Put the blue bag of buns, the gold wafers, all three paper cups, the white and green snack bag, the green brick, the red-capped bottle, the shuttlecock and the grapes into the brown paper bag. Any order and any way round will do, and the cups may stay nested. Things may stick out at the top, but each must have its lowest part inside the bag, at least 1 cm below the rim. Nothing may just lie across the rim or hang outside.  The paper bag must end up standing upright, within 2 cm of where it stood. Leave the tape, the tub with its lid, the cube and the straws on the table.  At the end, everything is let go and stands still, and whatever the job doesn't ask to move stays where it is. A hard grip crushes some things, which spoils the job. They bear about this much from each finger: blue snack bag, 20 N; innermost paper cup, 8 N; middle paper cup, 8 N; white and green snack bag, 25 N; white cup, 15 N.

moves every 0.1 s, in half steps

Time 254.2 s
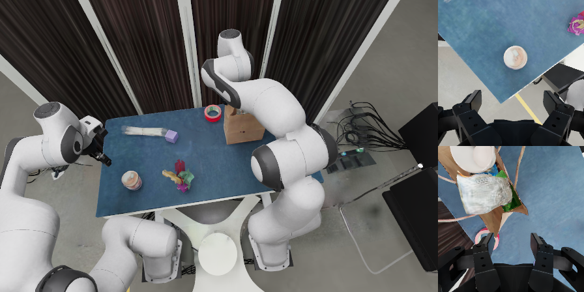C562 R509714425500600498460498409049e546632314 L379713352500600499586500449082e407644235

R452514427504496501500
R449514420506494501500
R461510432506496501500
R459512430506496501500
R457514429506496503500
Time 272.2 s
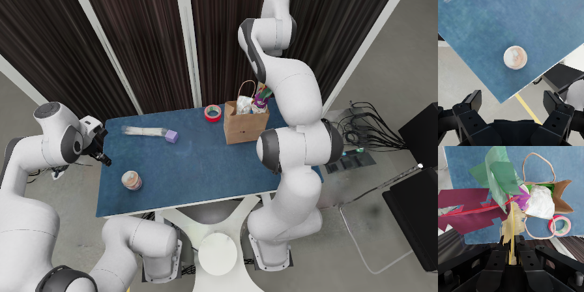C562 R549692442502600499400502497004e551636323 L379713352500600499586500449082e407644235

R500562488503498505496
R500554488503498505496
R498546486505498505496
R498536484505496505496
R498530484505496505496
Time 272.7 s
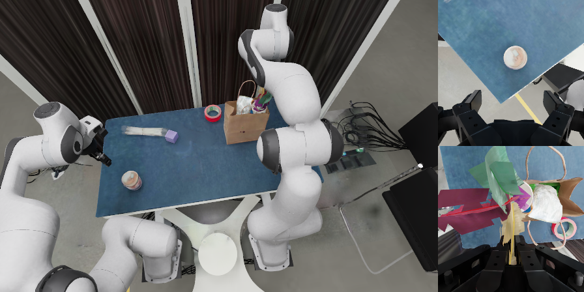C562 R549702442502600499400502497004e552636323 L379713352500600499586500449082e407644235

R498524484505496505496
R498520484505496505496
R498520484505496505496
R496518483505496505496
R496518483503496505496
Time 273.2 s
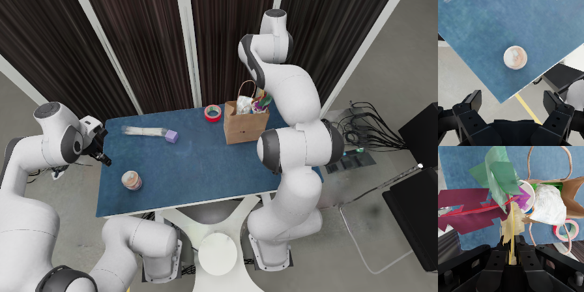C562 R550706442502600499400502497004e552636323 L379713352500600499586500449082e407644235

R496516483503496505496
R498512486505496505496
R498508488505496505496
R498504488505496505496
R496500485505496505496
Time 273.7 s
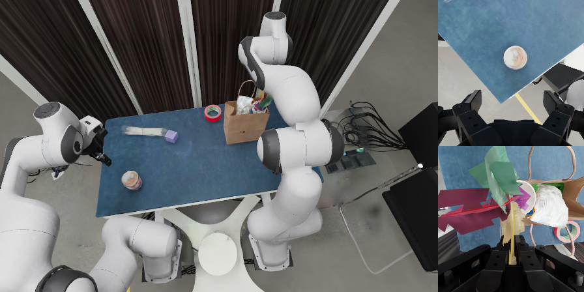C562 R550708441502600499400502497004e552636323 L379713352500600499586500449082e407644235

R496500485505496505496
R496500485505496505496
R496500487505496505496
R496502487505496505496
R496502487505496505496
R496502487505496505496
R496502487503496505496
R496500487503496505496
R496502485503496505496
R496502487503496505496
R496504487503498505496
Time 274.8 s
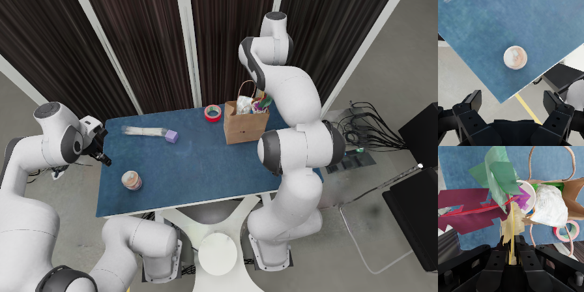C562 R550707441502600500400502497004e552635322 L379713352500600499586500449082e407644235

R496506487
R495506489
R495506489
R495506489
R495504489
R495504489
R495504489
R495504489
R495504489
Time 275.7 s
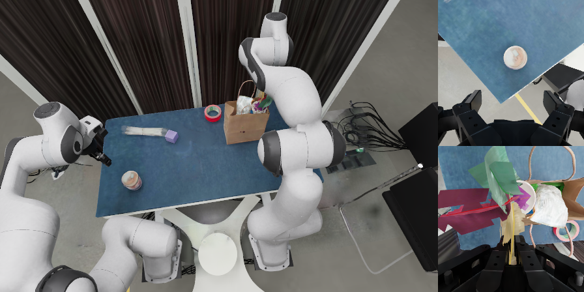C562 R550707441502600501400502497004e552635321 L379713352500600499586500449082e407644235

R495504489
R497502492
R499502496
hold
hold
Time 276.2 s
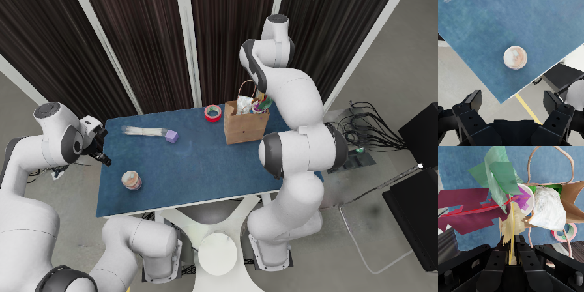C562 R550708439500600501400500496004e552634319 L379713352500600499586500449082e407644235

R497500504
R497500504
R499500504
R499500504
R499500504
R499500504498500500526
R499500504498500500526
R499500504498500500525
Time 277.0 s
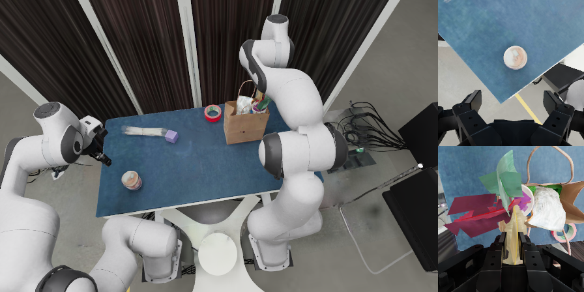C562 R549708439500600501400500496022e552634319 L379713352500600499586500449082e407644235

R499500504498500500513
R501500504
R501500504
R501500504
R499500504
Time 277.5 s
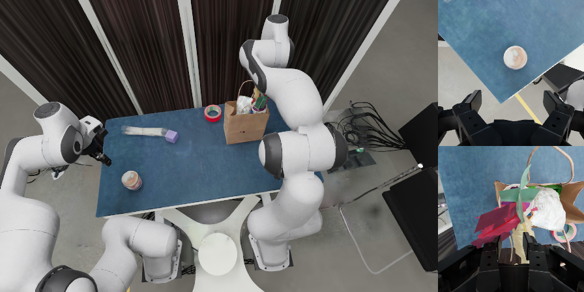C562 R549708439500600501400500496029e552634319 L379713352500600499586500449082e407644235

R499500504
R499500504
R499500504
R501500504
R501490504
R501480504
R499458504
R499442504
R501418504
R501400504
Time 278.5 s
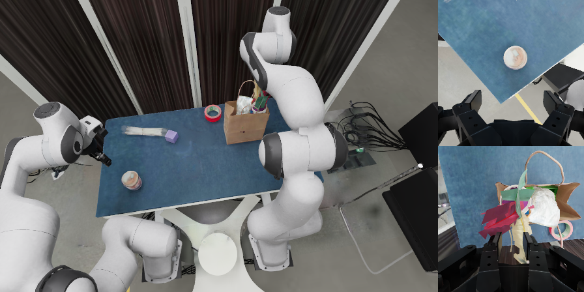C562 R549699439500600501400500496029e552634319 L379713352500600499586500449082e407644235

R502386500500500500540
R503380496500500500540
R506408469500500500540
R512440443500500500540
R513468433498500500530
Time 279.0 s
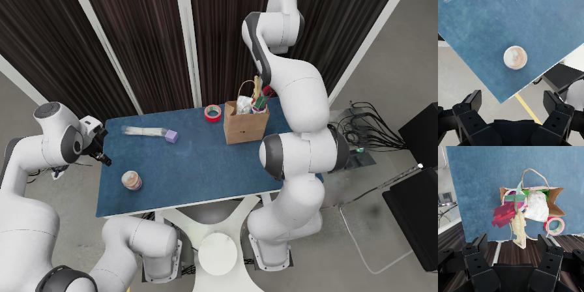C562 R550681436500600502400500496073e552633316 L379713352500600499586500449082e407644235

R516484415498500500518
R517492407498500500506
R516498413
R515500419
R514502429
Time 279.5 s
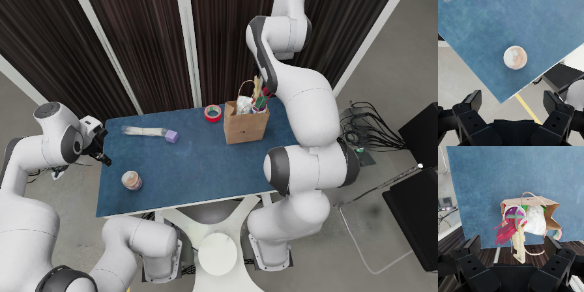C562 R551678424498600501400498495085e554630306 L379713352500600499586500449082e407644235

R515502439
R515504452
R516504458
R515504464
R517504468
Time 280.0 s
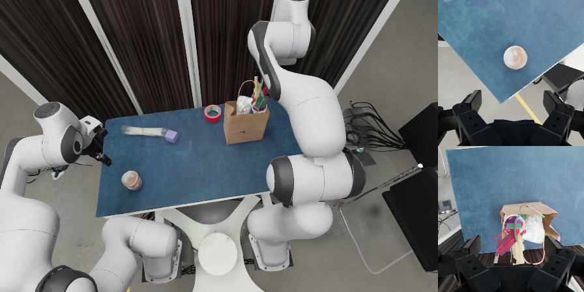C562 R551677417498600500400498495085e554629299 L379713352500600499586500449082e407644235

R517504468
R516504474
R516504474
R518504474
R517504478
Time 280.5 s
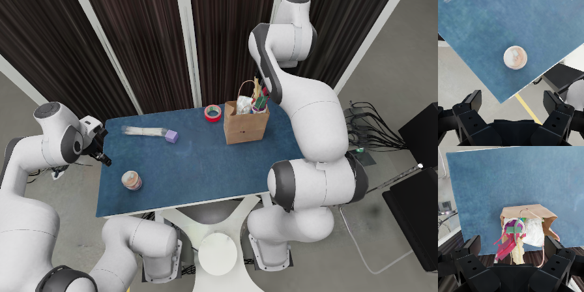C562 R551677414497600500400497495085e555628296 L379713352500600499586500449082e407644235

R517504482
R516504486
R516504490501502494500
R515504492503502494500
R515502496503502494500
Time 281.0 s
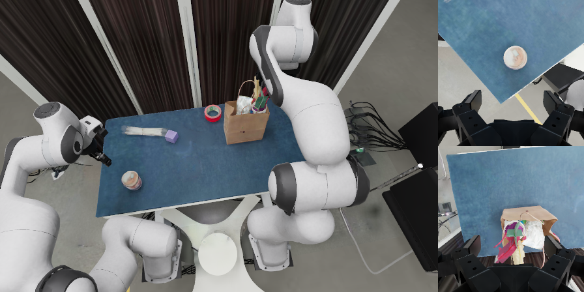C562 R552678412497600500400497495085e555628294 L379713352500600499586500449082e407644235

R512502498503502494500
R512502500503500494500
R512502502503500494500
R512502504503500494500
R512500504503500494500
R512500504503500494500
R512500504503500494500
R512500504503500494500
R512500504503500494500
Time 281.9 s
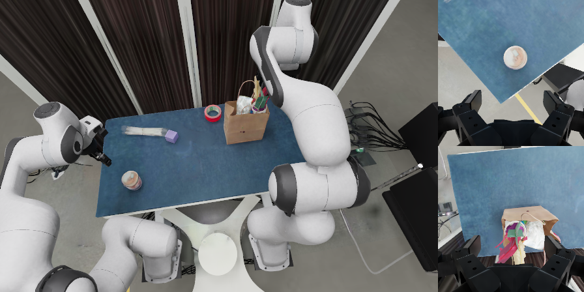C562 R553678412498600500400498495085e555628294 L379713352500600499586500449082e407644235

R508500501
R504502501
hold
hold
hold
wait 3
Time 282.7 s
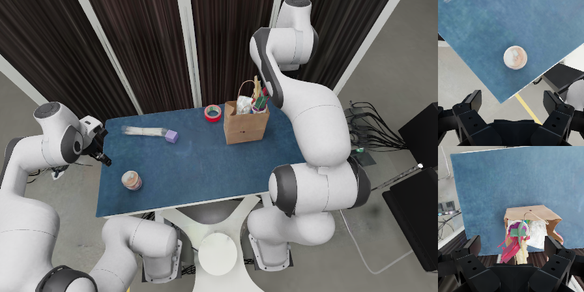C562 R554678412500600501400500495085e555628293 L379713352500600499586500449082e407644235

hold
hold
hold
hold
hold
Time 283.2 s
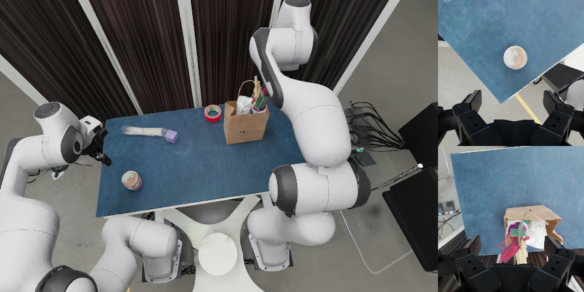C562 R553678412500600501400500495085e555628293 L379713352500600499586500449082e407644235

hold
hold
hold
hold
hold
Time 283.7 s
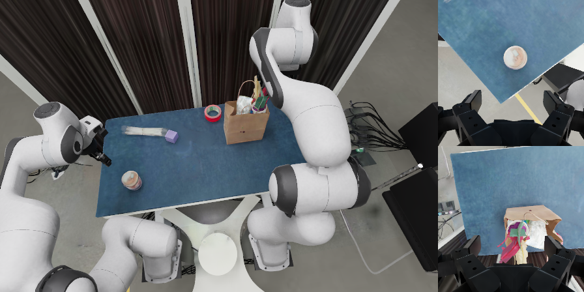C562 R553678412500600501400500495085e555628293 L379713352500600499586500449082e407644235

done
